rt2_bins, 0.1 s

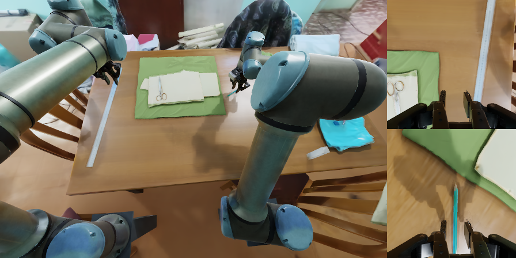R 678 -323 28, 0 0 -100, 84 55 0, 30. L 607 304 200, 0 0 -100, -1 100 0, 31. Camera 73 0 757, 44 -7 -90, -8 -100 3

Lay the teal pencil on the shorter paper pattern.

0 128 128 126 128 128 128 166 128 128 128 128 128 128 166
